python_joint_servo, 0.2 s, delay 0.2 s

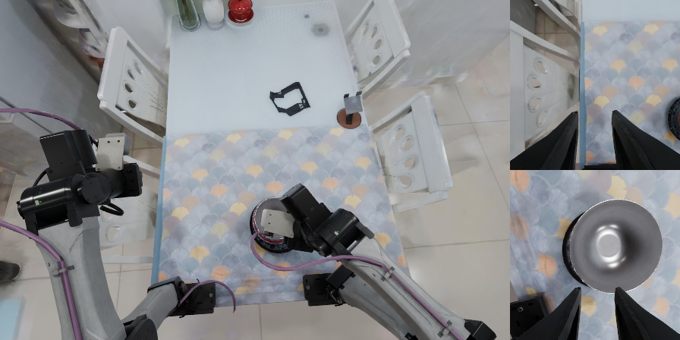R joints 37 60 53 -66 -6 -40, 155 -90 180, 17 26 -95, 97 -23 11, 30. L joints 13 75 91 -78 5 11, 282 279 317, 47 1 -88, 1 -100 -1, 29. Camera 55 -5 885, 36 -1 -93, -7 -100 -2
right.servo_j([0.646, 1.045, 0.934, -1.161, -0.110, -0.690])
right.gripper.move(0.030)
left.servo_j([0.230, 1.313, 1.593, -1.362, 0.096, 0.196])
left.gripper.move(0.029)

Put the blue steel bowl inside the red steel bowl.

right.servo_j([0.227, 1.035, 1.126, -1.316, -0.154, -0.624])
left.gripper.move(0.030)
